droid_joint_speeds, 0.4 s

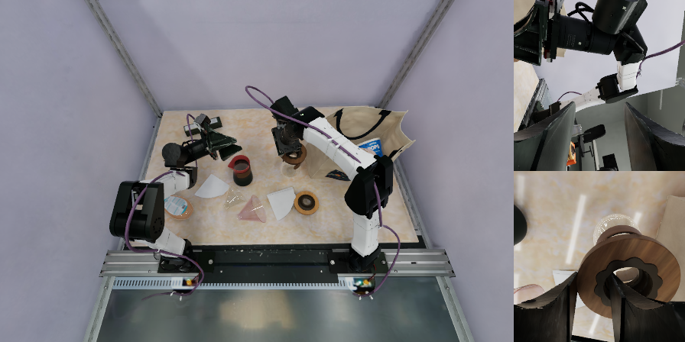R joints 35 114 110 -62 7 17, 375 -59 159, 39 13 -91, 28 -96 -2, 32. L joints -5 92 42 80 64 -110, 318 113 294, 31 -92 22, -17 17 97, 50. Camera -106 20 854, 50 3 -87, 1 -100 -3

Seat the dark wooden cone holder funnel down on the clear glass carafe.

[0.00, 0.00, -0.02, 0.02, 0.00, 0.02, 1.00, 0.00, 0.00, 0.00, 0.00, 0.00, 0.00, 0.42]
